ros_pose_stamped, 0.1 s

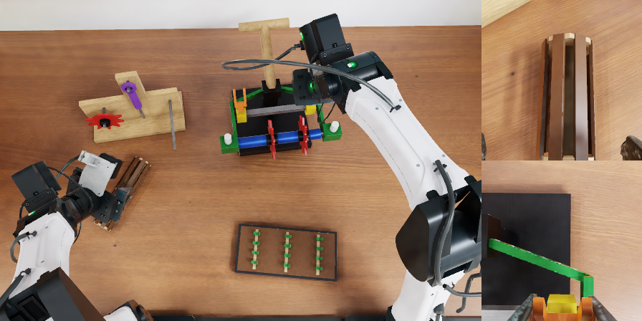R 467 -91 177, 49 5 -87, 12 -99 0, 25. L 298 326 70, 61 -28 -75, -45 -89 -3, 72. Camera 25 41 881, 37 2 -93, 0 -100 -2
right_pose: {position: {x: 0.4665, y: -0.0912, z: 0.1766}, orientation: {x: -0.966, y: -0.057, z: -0.254, w: 0.013}}
right_gripper: {position: 0.0250}
left_pose: {position: {x: 0.2984, y: 0.3257, z: 0.0698}, orientation: {x: 0.907, y: -0.222, z: 0.350, w: 0.068}}
left_gripper: {position: 0.0719}

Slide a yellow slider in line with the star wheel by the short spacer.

right_pose: {position: {x: 0.4465, y: -0.0718, z: 0.1834}, orientation: {x: -0.965, y: -0.061, z: -0.256, w: 0.018}}
right_gripper: {position: 0.0233}
left_pose: {position: {x: 0.3065, y: 0.3168, z: 0.0397}, orientation: {x: 0.912, y: -0.219, z: 0.338, w: 0.079}}
left_gripper: {position: 0.0725}
